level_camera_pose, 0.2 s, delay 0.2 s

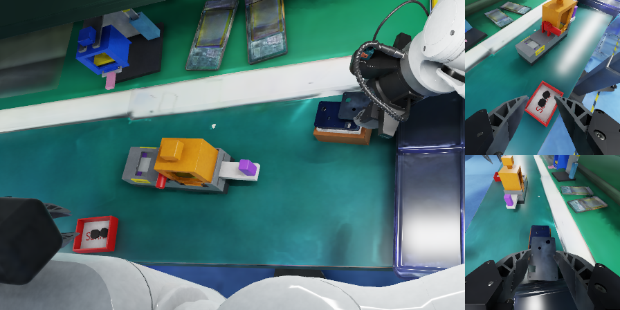R -145 737 405, -67 71 21, 29 -1 96, 44. L -707 737 293, 51 81 29, 49 0 -87, 45. Camera 817, -41 82 41, 89 45 0
R464684351433571521529499596044 L323684323551581529549500413045

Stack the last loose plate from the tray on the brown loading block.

R453685353433571520528499596000 L323684323551581529549500413046
